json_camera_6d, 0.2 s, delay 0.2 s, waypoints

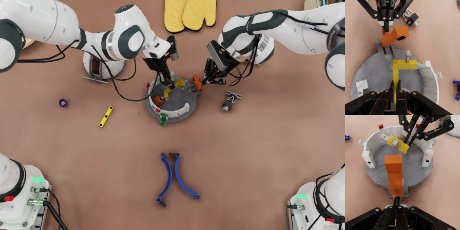R 130 -133 1191, -59 53 61, -39 -85 36, 1. L -3 -116 1150, 43 64 64, 6 68 -73, 8. Camera 1090, 0 -38 -92
{"right": {"position": [0.130, -0.133, 1.191], "rotation": [-0.705, 0.027, -0.709, -0.390, -0.849, 0.355], "gripper": 0.001}, "left": {"position": [-0.003, -0.116, 1.150], "rotation": [0.899, -0.356, -0.256, 0.062, 0.682, -0.729], "gripper": 0.008}}

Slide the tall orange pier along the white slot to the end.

{"right": {"position": [0.118, -0.127, 1.189], "rotation": [-0.705, 0.025, -0.708, -0.385, -0.852, 0.354], "gripper": 0.001}, "left": {"position": [-0.014, -0.109, 1.153], "rotation": [0.903, -0.346, -0.254, 0.061, 0.689, -0.722], "gripper": 0.000}}
